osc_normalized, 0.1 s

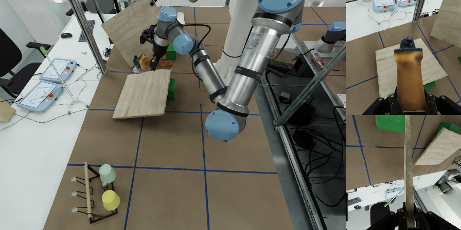R 575 -286 409, 65 42 -63, -19 90 40, 19. L 500 334 353, 26 -14 -96, -37 -93 4, 55. Camera 374 1121 1000, 3 -57 -82, -100 -3 -1

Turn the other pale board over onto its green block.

[-0.011, 0.006, -0.002, 0.008, 0.008, -0.025, 1.00, -0.014, 0.030, -0.017, 0.005, 0.003, 0.008, 0.66]
